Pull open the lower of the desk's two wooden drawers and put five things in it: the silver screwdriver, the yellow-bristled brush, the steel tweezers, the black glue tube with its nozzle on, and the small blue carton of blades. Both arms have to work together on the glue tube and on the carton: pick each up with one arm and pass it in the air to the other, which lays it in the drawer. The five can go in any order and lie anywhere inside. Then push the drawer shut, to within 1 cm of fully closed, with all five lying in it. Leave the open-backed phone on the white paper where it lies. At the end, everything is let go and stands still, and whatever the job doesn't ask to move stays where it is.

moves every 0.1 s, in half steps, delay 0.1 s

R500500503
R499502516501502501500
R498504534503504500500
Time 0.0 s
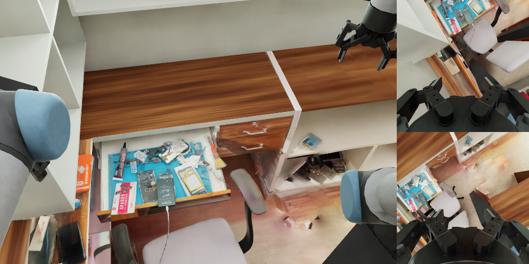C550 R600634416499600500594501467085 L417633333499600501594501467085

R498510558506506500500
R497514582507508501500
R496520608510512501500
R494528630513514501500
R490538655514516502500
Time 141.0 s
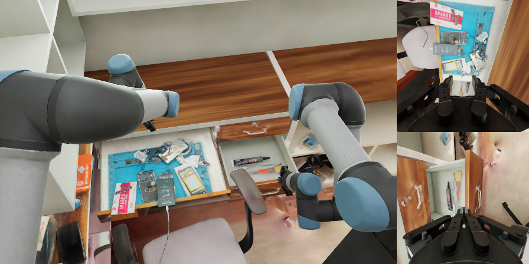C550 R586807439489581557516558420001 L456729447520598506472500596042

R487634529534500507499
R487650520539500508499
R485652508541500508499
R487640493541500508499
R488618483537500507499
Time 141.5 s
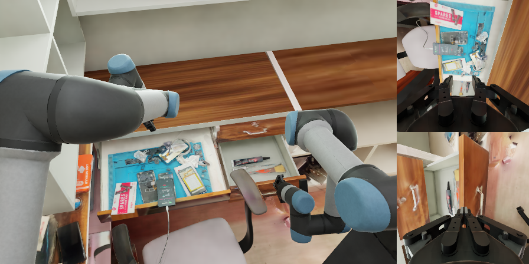C550 R585827443487570570513571431001 L456729447520598506472500596042

R492586479529500507499
R495554482519500504499
R497530486511500502499
R498516490
R498508493
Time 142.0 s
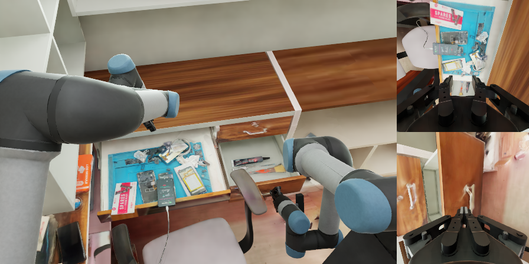C550 R584839441485559579511580442001 L456729447520598506472500596042

R500504494
R500502497
hold
hold
R498500511
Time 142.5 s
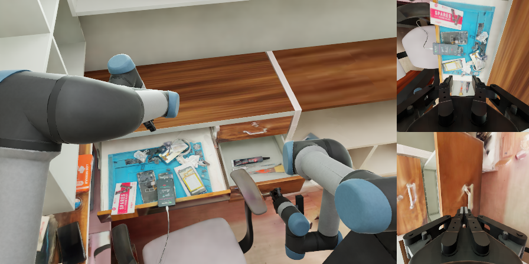C550 R584840441485559580511581443001 L456729447520598506472500596042

R495498523
R493500534
R492498544
R491498551
R491496554
R489496556
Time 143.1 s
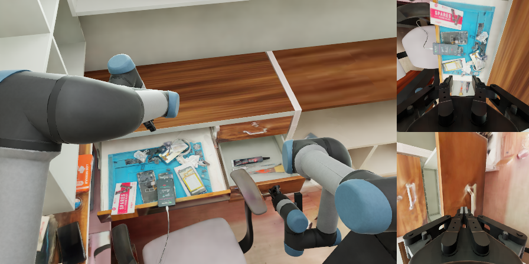C550 R583840445485559580511581442001 L456729447520598506472500596042

R489496556
R492496547
R492496547
R490496548
R491496551
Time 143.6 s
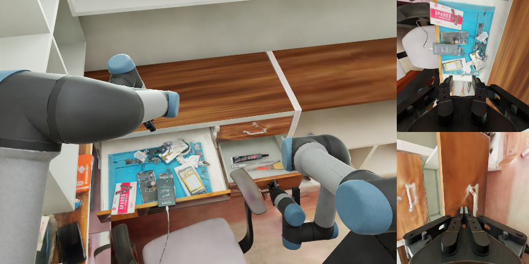C550 R582840451485559579511581442001 L456729447520598506472500596042

R491496554
R489496556
R491496557
R489496558
R489496558
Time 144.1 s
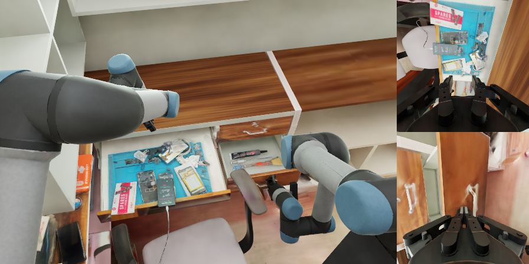C550 R580840458485559579511581442001 L456729447520598506472500596042

R490496548
R490496548
R492494550
R491494551
R491494554
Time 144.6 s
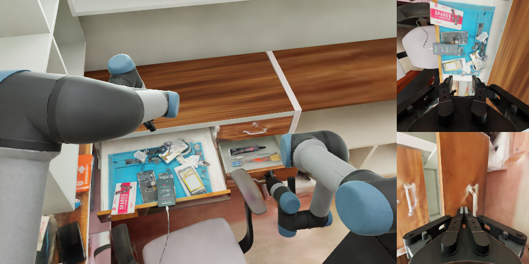C550 R579840464485559579511581442001 L456729447520598506472500596042

R491494557
R489494558
R489494558
R489494558
R492494550
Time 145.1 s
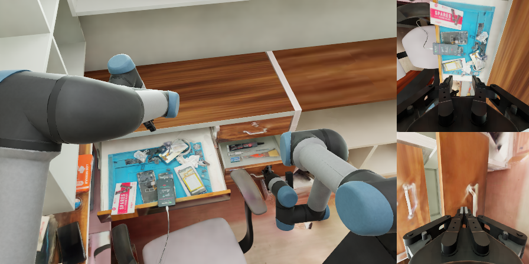C550 R578840471485559579511581442001 L456729447520598506472500596042

R492494550
R492494550
R492494553
R491494554
R491494557
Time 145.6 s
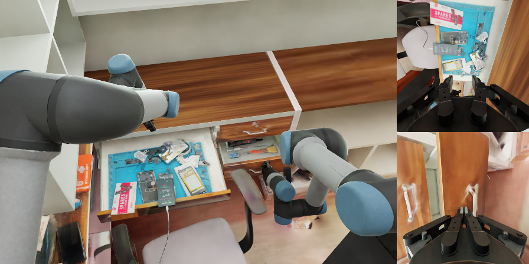C550 R576840478485559579511581442001 L456729447520598506472500596042

R491494557
R489494558
R489494558
R492494550
R492494550
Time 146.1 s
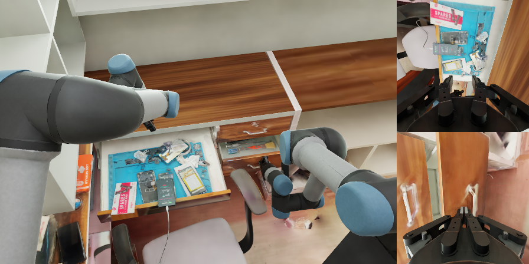C550 R575841485485559579511581442001 L456729447520598506472500596042

R492494550
R491494551
R491494554
R489494556
R491494557
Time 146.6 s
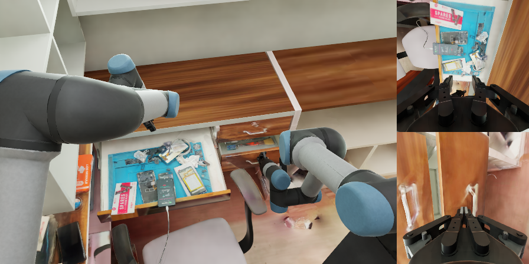C550 R574841491485559579511581442001 L456729447520598506472500596042

R491494557
R491496554
R493496543
R493496540
R494496538
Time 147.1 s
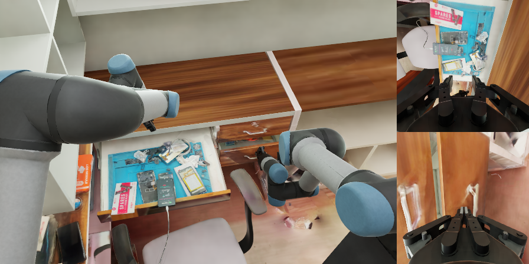C550 R572840499485559580511581442001 L456729447520598506472500596042

R494498538
R493498537
R494498536
R496498531
R495498528
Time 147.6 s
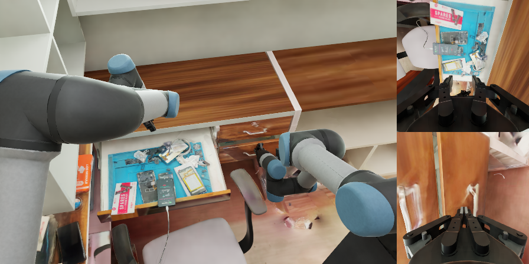C550 R571840504485559580511581442001 L456729447520598506472500596042

R497498527
R497498524
R498498523
R498498520
R498498520
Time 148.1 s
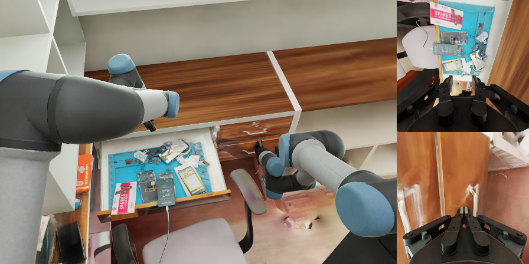C550 R571840507485559580511581442001 L456729447520598506472500596042

R498498517
R498498517
R498498514
R499498513
R499498513
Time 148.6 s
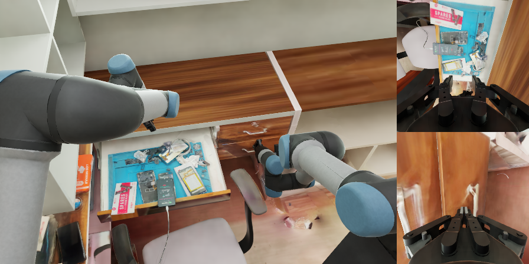C550 R570840509485559580511581442001 L456729447520598506472500596042

R499498513
R499498513
R499498513
R499498513
R500498511
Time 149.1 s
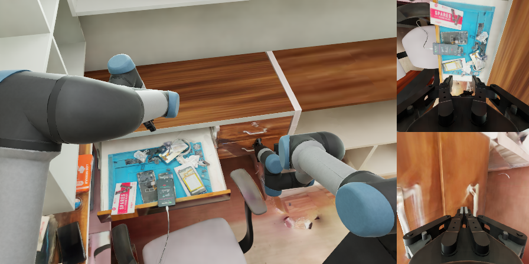C550 R570840510485559580511581442001 L456729447520598506472500596042

R499498510
R499498510
R499498510
R499498510
R500498508
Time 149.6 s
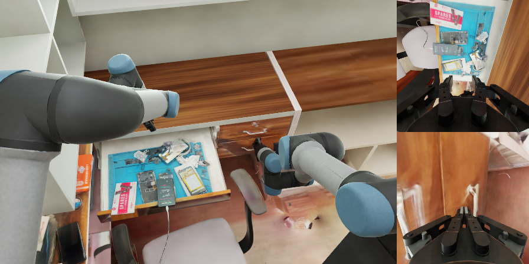C550 R570840512485559580511581442001 L456729447520598506472500596042

R500498506
R500498506
R502498504
R502498504
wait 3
R507472466
R514446432
R518428407500500500540
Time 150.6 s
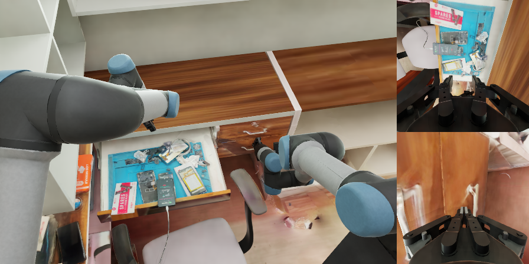C550 R570839511485559579511581442001 L456729447520598506472500596042

R522416394500500500540
R521414392500498500540
R521414392500498500540
R515434419500498500540
R511452444500500500540
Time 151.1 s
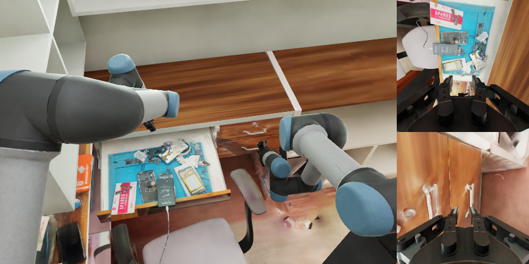C550 R573828496485559579511581442032 L456729447520598506472500596042

R506472467500500500540
R502484483500500500540
R501492493501500501539
R500494497501500501527
R500496500501500501512
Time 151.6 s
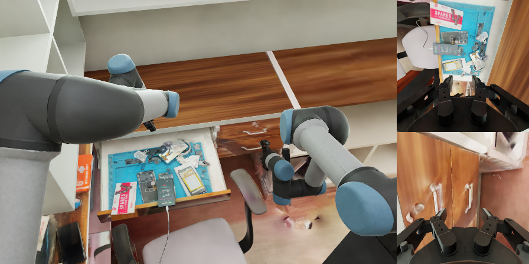C550 R574824491485559579511581442077 L456729447520598506472500596042

R500498500500500500505
hold
hold
hold
hold
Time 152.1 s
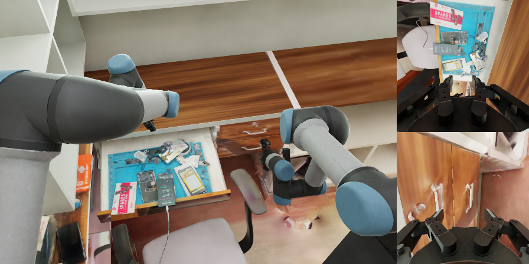C550 R574823491485559579511581442085 L456729447520598506472500596042

hold
hold
hold
hold
hold
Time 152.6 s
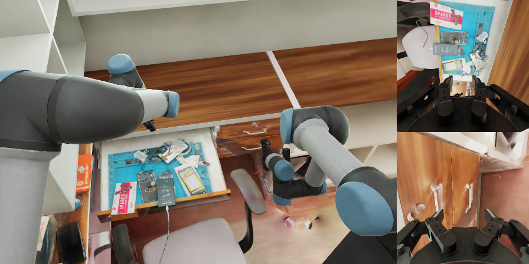C550 R574824491485559579511581442085 L456729447520598506472500596042

hold
hold
hold
hold
hold
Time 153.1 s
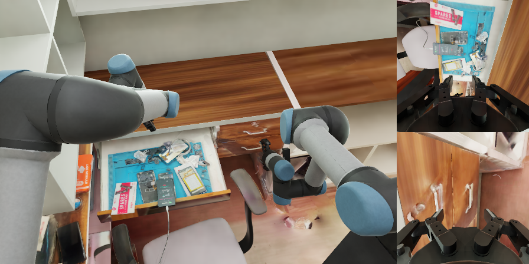C550 R574824491485559579511581442085 L456729447520598506472500596042

done
